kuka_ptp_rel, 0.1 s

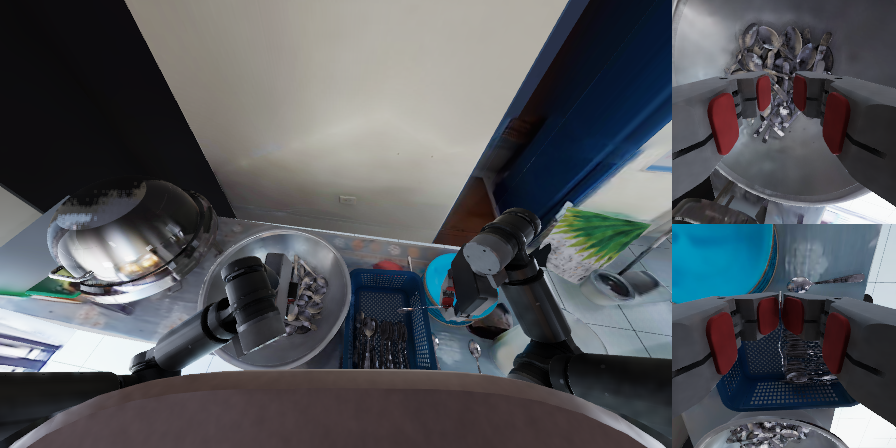R joints -76 101 -127 111 -3 -131 -45, 330 -343 218, -1 -6 -100, -99 17 0, 8. L joints -97 -113 162 -99 18 116 29, 367 144 228, 29 0 -96, -95 10 -29, 32. Torso joints 279. Base. Head 0 50. Camera 78 0 943, 63 0 -77, 0 -100 0

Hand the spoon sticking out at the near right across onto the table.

R: PTP_REL {A1 0.01, A2 -0.04, A3 2.87, A4 1.82, A5 0.65, A6 -0.71, A7 0.32}
R: GRIP(7.8)
L: GRIP(28.2)
